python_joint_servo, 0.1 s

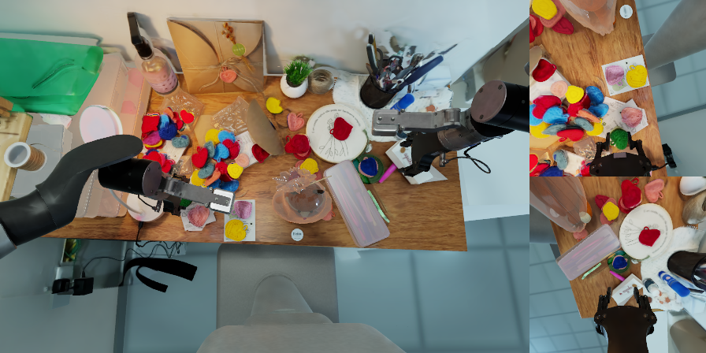R joints 98 69 -111 -107 25 42 62, 371 -283 114, 2 14 -99, 98 -19 0, 54. L joints -97 60 127 -115 -18 33 -49, 312 228 27, -1 -8 -100, -97 26 -1, 41. Camera 193 29 756, 22 0 -98, -4 -100 -1
right.servo_j([1.714, 1.201, -1.942, -1.862, 0.439, 0.740, 1.077])
right.gripper.move(0.054)
left.servo_j([-1.686, 1.051, 2.220, -2.000, -0.307, 0.579, -0.860])
left.gripper.move(0.041)

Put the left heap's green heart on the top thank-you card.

right.gripper.move(0.053)
left.servo_j([-1.673, 1.047, 2.224, -1.994, -0.304, 0.576, -0.850])
left.gripper.move(0.034)
